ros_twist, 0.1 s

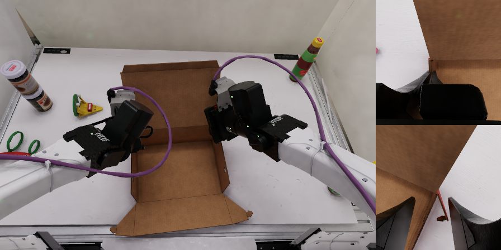R 340 -111 114, 62 36 -70, 49 -87 -1, 50. L 305 140 103, 69 7 -72, 10 -100 0, 5. Camera -1 5 702, 51 -4 -86, -2 -100 4

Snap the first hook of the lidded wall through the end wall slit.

right_twist: {linear: {x: 0.000, y: 0.000, z: 0.000}, angular: {x: 0.02, y: 0.02, z: -0.31}}
right_gripper: {position: 0.044}
left_twist: {linear: {x: 0.000, y: 0.000, z: 0.000}, angular: {x: 0.00, y: 0.00, z: 0.00}}
left_gripper: {position: 0.000}
